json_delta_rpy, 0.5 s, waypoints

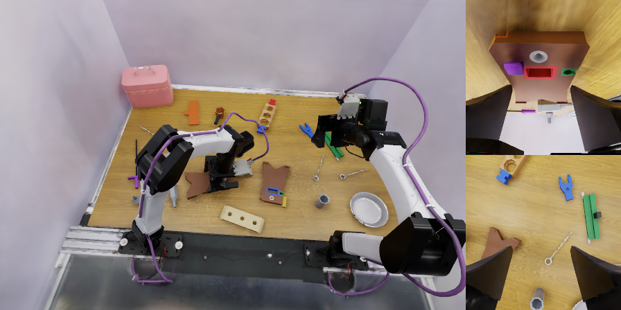R 343 -259 196, 72 27 -63, 28 -96 -9, 87. L 238 134 26, -5 19 -98, -97 -25 0, 86. Camera -171 36 843, 54 2 -84, 6 -100 2

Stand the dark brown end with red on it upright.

{"right": {"position": {"x": 0.0, "y": 0.0, "z": 0.1}}, "left": {"position": {"x": 0.5, "y": 2.4, "z": -14.3}, "rotation": {"roll": -0.1, "pitch": -0.1, "yaw": 0.1}}}
